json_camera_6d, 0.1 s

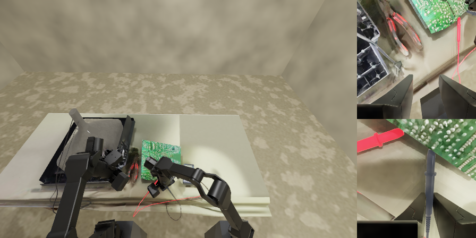R -66 368 842, 0 68 73, 78 -45 42, 5. L -273 246 686, 17 45 88, 83 42 -37, 24. Camera 884, 2 -67 -74
{"right": {"position": [-0.066, 0.368, 0.842], "rotation": [-0.620, -0.574, 0.536, 0.785, -0.453, 0.422], "gripper": 0.005}, "left": {"position": [-0.273, 0.246, 0.686], "rotation": [0.532, -0.791, 0.303, 0.830, 0.416, -0.371], "gripper": 0.024}}

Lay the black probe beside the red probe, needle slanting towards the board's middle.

{"right": {"position": [-0.074, 0.363, 0.845], "rotation": [-0.501, -0.633, 0.591, 0.866, -0.364, 0.344], "gripper": 0.000}, "left": {"position": [-0.273, 0.246, 0.686], "rotation": [0.533, -0.790, 0.302, 0.830, 0.417, -0.371], "gripper": 0.024}}
